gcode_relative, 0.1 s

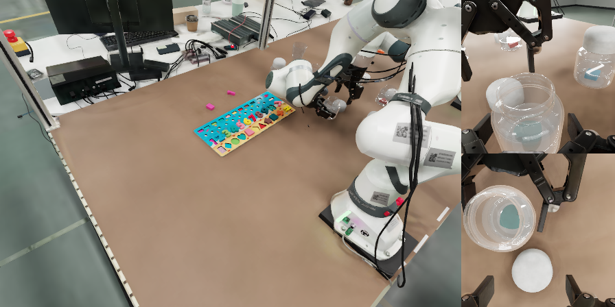R 378 83 59, 0 0 -100, 94 -34 0, 87. L 372 163 34, -49 -76 -43, -84 54 0, 88. Camera -45 1146 775, 48 -46 -75, -62 -78 8

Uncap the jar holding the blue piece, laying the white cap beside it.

T1 G91 G1 X-5.6 Y0.7 Z13.1 A0.0 B-0.1 C-2.7 S87.4
T2 G91 G1 X0.8 Y1.9 Z11.6
